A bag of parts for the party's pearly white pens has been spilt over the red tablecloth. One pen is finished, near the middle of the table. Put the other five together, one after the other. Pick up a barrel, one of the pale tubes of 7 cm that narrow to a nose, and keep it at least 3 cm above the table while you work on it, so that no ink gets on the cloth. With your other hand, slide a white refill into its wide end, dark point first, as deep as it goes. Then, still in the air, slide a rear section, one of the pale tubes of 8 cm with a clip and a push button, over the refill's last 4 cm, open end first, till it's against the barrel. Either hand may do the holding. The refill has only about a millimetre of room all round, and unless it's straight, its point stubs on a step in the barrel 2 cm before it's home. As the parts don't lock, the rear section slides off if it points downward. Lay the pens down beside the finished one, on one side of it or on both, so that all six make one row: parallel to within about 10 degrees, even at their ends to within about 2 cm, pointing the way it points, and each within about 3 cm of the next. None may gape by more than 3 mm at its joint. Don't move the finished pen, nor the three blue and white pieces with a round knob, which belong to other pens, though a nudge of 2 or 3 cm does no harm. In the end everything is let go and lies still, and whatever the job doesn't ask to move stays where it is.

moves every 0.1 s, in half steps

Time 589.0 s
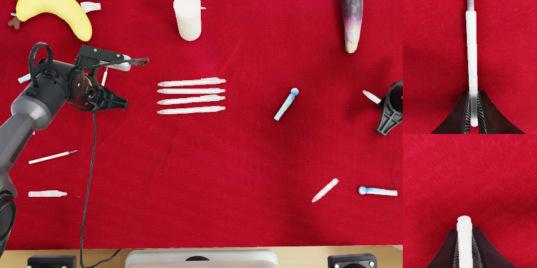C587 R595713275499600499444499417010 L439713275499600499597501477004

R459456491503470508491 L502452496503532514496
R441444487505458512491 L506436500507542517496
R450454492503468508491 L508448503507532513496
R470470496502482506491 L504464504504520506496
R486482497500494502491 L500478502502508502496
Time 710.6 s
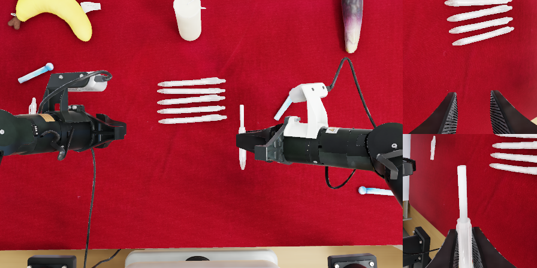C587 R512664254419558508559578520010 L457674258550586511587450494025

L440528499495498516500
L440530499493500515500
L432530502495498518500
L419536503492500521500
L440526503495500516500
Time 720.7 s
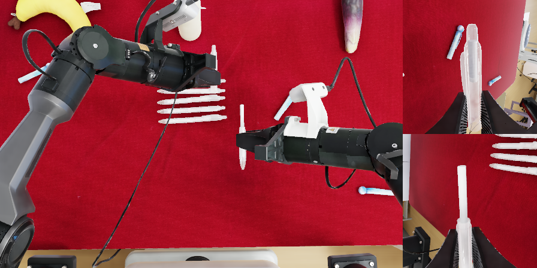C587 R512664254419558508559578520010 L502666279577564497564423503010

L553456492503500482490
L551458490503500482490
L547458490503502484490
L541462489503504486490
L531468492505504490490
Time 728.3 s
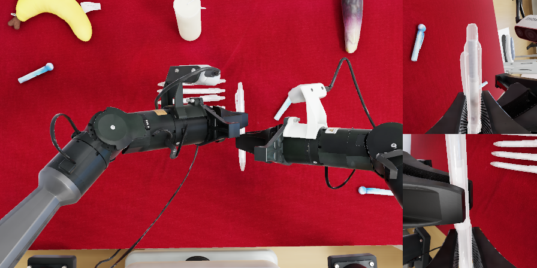C587 R512664254419558507558579520010 L514661262583553516555418484010

L503504492
L503504492
L502504494
L502502494
L502502494
L502502496
L502502496
L502502496
L502502496
L502502496
L502502496
L502502496
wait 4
L502498504
L501498510
L501498510500502500514
L499498510500502500512
L499498508500500500510
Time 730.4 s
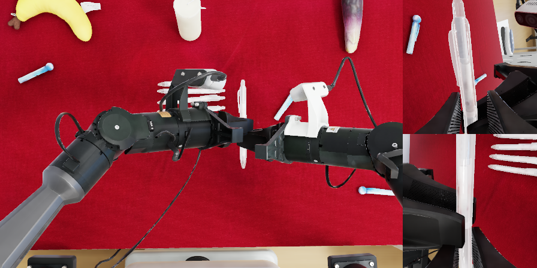C587 R513664255420559509559578520010 L515661260584554511555418483020

R496500494 L492494525502494500500
R496500494 L492494525504494500500
R498500494 L492494525504494500500
R496500494 L478490522504494500500
R498500494 L466484519504494500500
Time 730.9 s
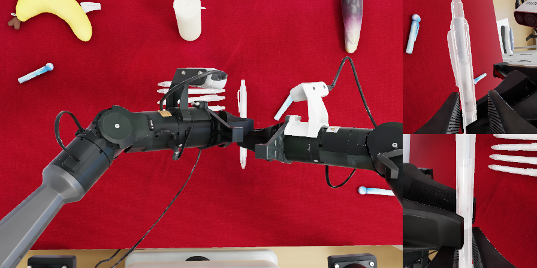C587 R513664255419559509559578520010 L515661260584554510555418482021

R498500496 L457480513504492500500
R498500496 L451476508504492500500
R498500496 L459482491504490498500
R500500496 L466492475504490500500
L475502458504490500500
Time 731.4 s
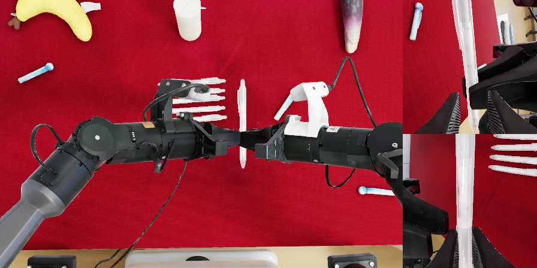C587 R513664255419558509559578519010 L509659253584554509555418482021

L486504455506490498500
L490502473506488498500
L495504484506488498500
L499506492506488500500
L498504498506488500500
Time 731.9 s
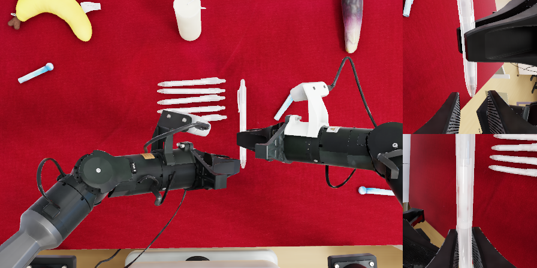C587 R513664255419558509559578519010 L510662243584554508554418481021

L503506512506488500500
L508506523506488500500
L508506527506488500500
L506510531504488500500
L505510535504488502500
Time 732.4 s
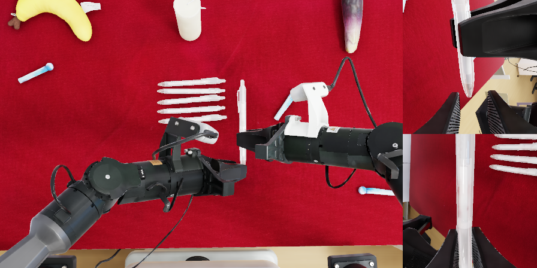C587 R512663254419558509559579519010 L513663241584553509554418481021

L505508537504488502500
L503504534504488502500
L501504534504488500500
L501504534504488500500
L499504532504490500500
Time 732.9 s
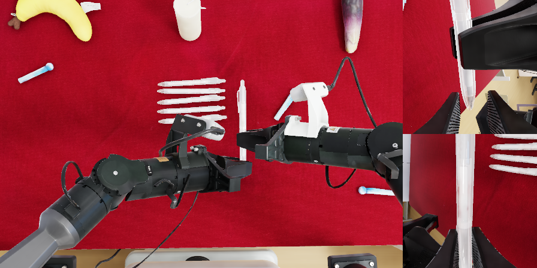C587 R512663254419558509559578520010 L515664243584553510554418481021

L496502530504490502500
L494500530504490502500
L494500528502490502500
L492500527502490502500
L492502525502490502500
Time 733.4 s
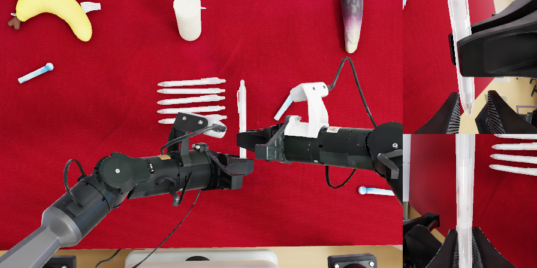C587 R512663254419558509559578520010 L516664243584553510554418481021

L490502523504490502500
L493502517502492502500
L495500512
L498498506
L498498504
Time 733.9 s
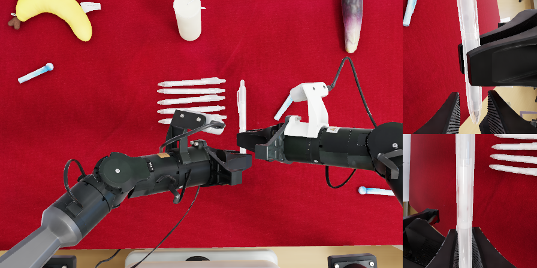C587 R512663254419558509559578520010 L515665246583554514556419482021

L500498502
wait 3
L500496506498498498500
L501494510496498498500
L501494508
hold
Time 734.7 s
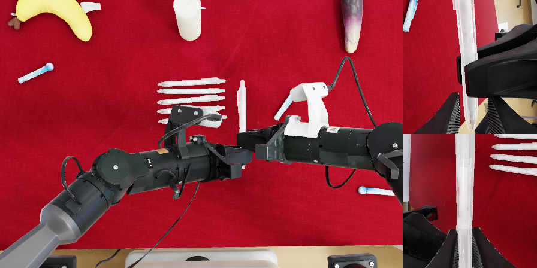C587 R512663254419558509559578520010 L515663248584553516555418485021

L500504496498502502478
L500504496500504502478
L500502494500504500490
L500502496500502500490
L500500496500502500490
R498502500502500500514 L500500496
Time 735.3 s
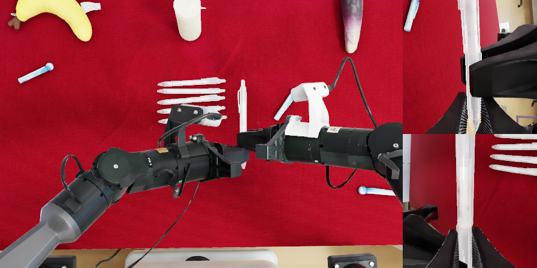C587 R513663254419558509559579519011 L515664248583553515555418485010

R498502500502500500513 L500500496
R500502500502500500510
hold
R500498504
R500498504
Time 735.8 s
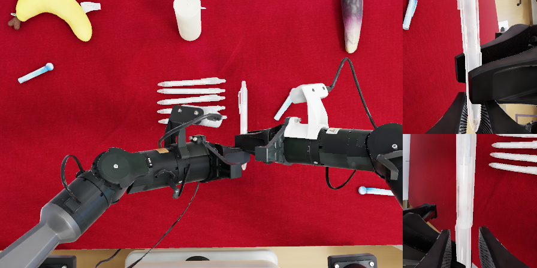C587 R513664254419559508559578520022 L515664247584553514555418485010

R518484501
R538472499
R552470506500506500500 L488512505499510514490
R557476513498508500500 L477524508496520526490
R564484527498516500500 L471530508495526534490
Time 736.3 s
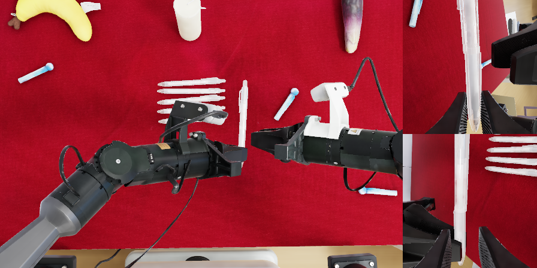C587 R520660255419558512559579517022 L513665248580559509560422481010

R573488538500522500500 L467534505497526536490
R567490540500522498500 L474528504498522528490
R569492540500524498500 L476526504498520526490
R573494540500524498500 L478524504500520524490
R581494543502528500500 L475524506500522526490
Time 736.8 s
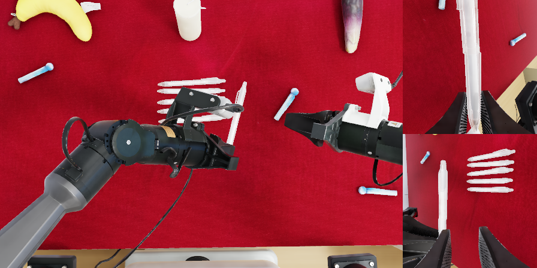C587 R534660263423558526562579506022 L508671249567574496570435470010

R583496541502528500500 L473526508502522526490
R585496539502530500500 L473526510502524526490
R577496534502528500500 L475526508504522524490
R578496532502528500500 L471528510506526527490
R578498530502528500500 L467532511508530531490
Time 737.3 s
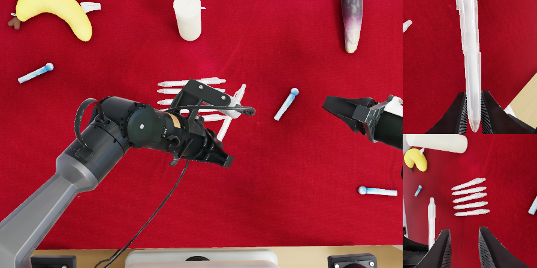C587 R550660270430559541562578493022 L502676251551585488574449456010

R568498526502524498500 L463536513510534531490
R557498521502520498500 L461538513512536531490
R535498515502512498500 L463540511514538529490
R521496510502508500500 L465538511516542529490
R511496507 L467538509516544527490
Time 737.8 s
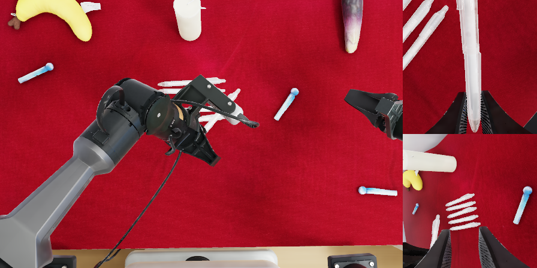C587 R558661272434559547561578488022 L494683254531594485570467437010

R507496507 L469538510516544525490
R506496504 L469540510516544521490
R506498504 L469540510516546519490
R506498504 L469542512519548518490
R504498504 L469546510519548518490
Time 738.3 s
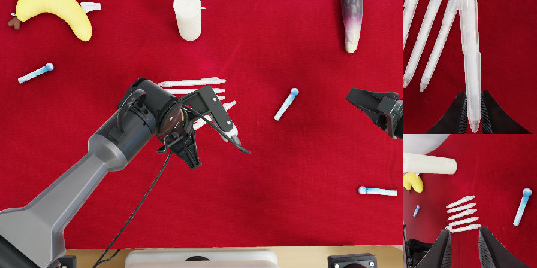C587 R559661273435558548561578487022 L487690256512599489551484415010

R504498502 L471550510517548515490
L473548512515548513490
L485536509511534507490
L490534505510532505490
L494532505508528505490
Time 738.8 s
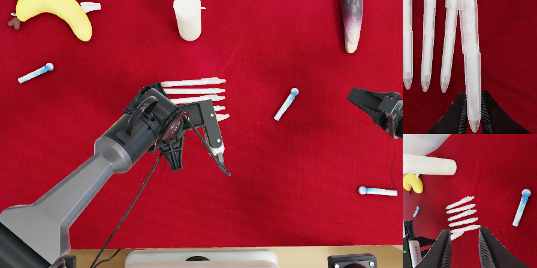C587 R559661273435558549561578487022 L481697258502600495526495404010

L494532504506528504490
L494530502506524504490
L498526500504518502490
L502524500502514500490
L504524498502512500490
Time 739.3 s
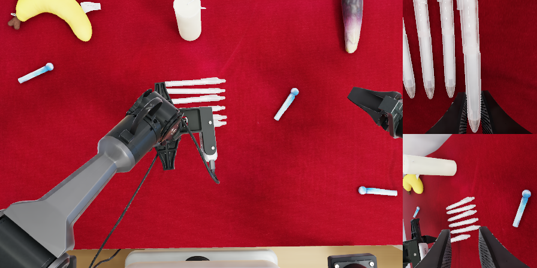C587 R559660273435558549561578487022 L478702259499600498512498401010

L502524498502510500490
L502524498502508500490
L504518498
L504512498
L504508498
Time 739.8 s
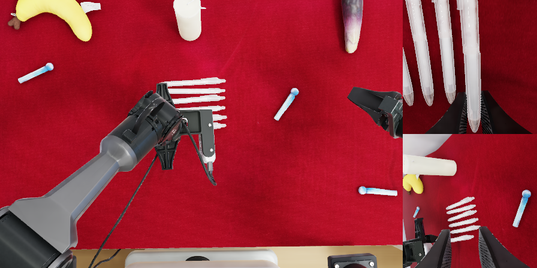C587 R559660273435558549561578487022 L478704259498600498508498400010

L504506496
L504506496
L504506496
L504504498
hold
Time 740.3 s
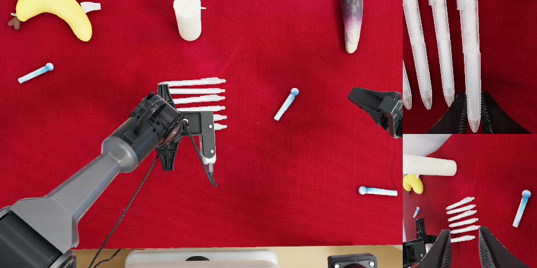C587 R559660273435558549561578487022 L479705259498600499507499400010

hold
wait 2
L498512502
L494524502
L494534502
L492538501
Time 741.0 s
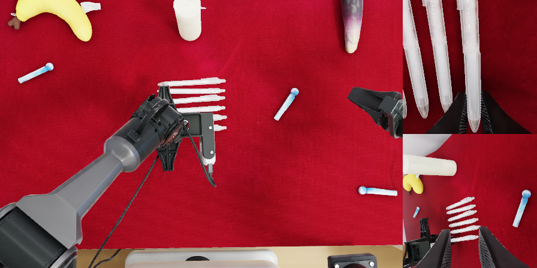C587 R559660273435558549561578487022 L479708259499600499507499400010

L492532503
L494528504
L494520504
L494514504
L494510505
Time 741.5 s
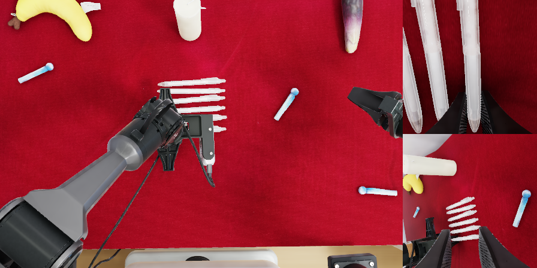C587 R559660273435558549561578487022 L479713258499600499506499400010

L496510504
L496510504
L498508504
L500508504
L500506504
L500506504500496500514
L500506504500496500507
L500506504
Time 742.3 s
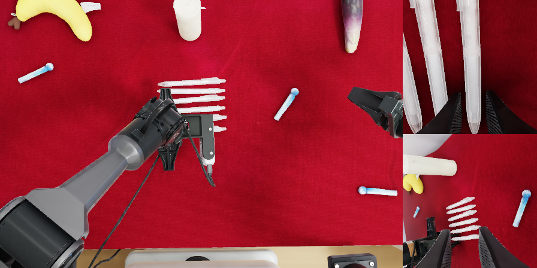C587 R559660273435558549561578487022 L479713259499600499506499400017

L500502504
hold
hold
hold
L498486500
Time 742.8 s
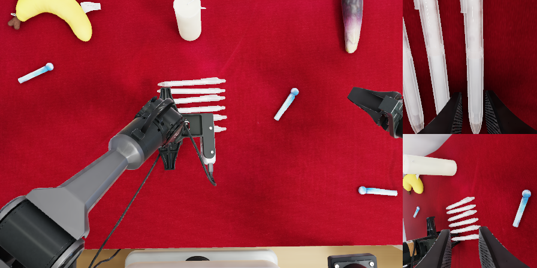C587 R559660273435558549561578487022 L479713259499600499507499400017

L498472500
L500454500
L500440500
L492428499
L486424501
L460418501
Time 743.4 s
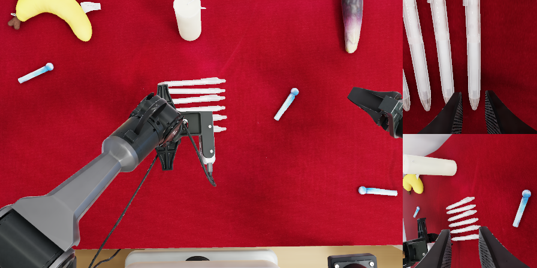C587 R559660273435558549561578487022 L478706259498600499507499400017

L436414499
L410412497500502500507
L394414491498504500507
L398424490
L411436489
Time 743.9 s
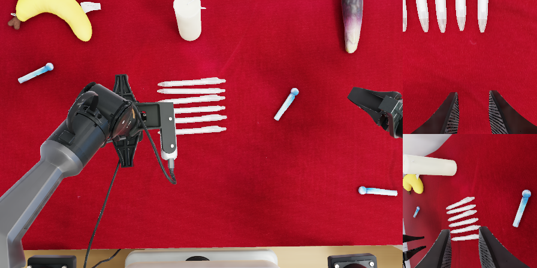C587 R559660273435558549561578487022 L460690261499600499509499400023

L429446488
L455462486
L463468487
L467470487
L467470487
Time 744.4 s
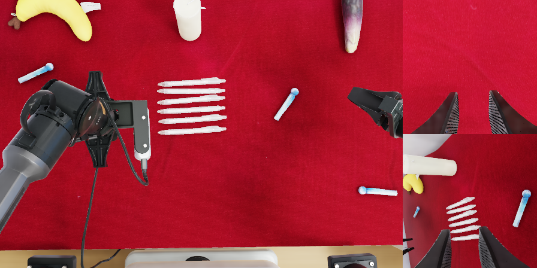C587 R559660273435558549561578487022 L451685261499600499508499400023

L469470487
L475474488
L485480487
L487480487
L485480487
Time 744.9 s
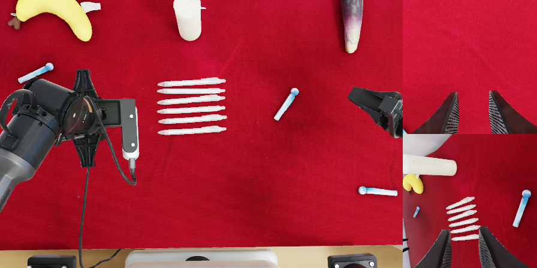C587 R559660273435558549561578487022 L447683261499600499508499400023

L481478486
L481478488
L485480487
L491482487
L495484488
